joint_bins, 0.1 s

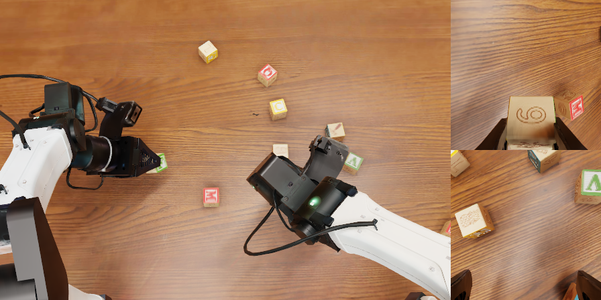R joints 47 85 45 -35 28 70, 254 -96 82, 51 -14 -85, -42 -90 -11, 72. L joints 8 95 54 -44 37 14, 296 189 85, 15 -59 -79, -18 -80 57, 30. Camera 12 33 907, 35 2 -94, -1 -100 -2

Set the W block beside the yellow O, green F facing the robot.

124 127 131 120 120 130 186 125 128 126 135 133 135 41
